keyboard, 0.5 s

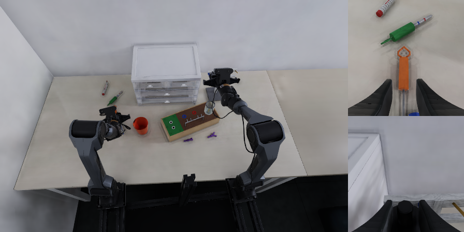R 222 761 684, -11 31 94, 99 2 11, 27. L -315 941 546, -22 59 77, 96 0 28, 25. Camera 990, 1 87 50, 100 -1 0

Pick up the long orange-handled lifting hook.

L> a2 f14 w11 x1
